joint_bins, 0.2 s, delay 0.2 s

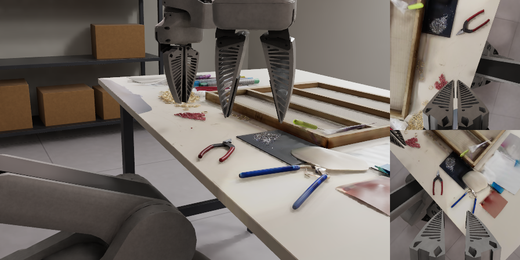R joints 56 -56 -152 -113 101 -58 7, 448 -284 112, 10 9 -99, 67 -74 0, 67. L joints -20 20 116 -89 -68 66 -35, 498 67 60, -1 0 -100, -98 -21 1, 8. Camera 107 -775 249, 43 86 -27, 89 -45 0

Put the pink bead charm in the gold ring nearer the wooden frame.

128 128 128 128 128 128 128 146 133 119 126 138 127 129 130 21
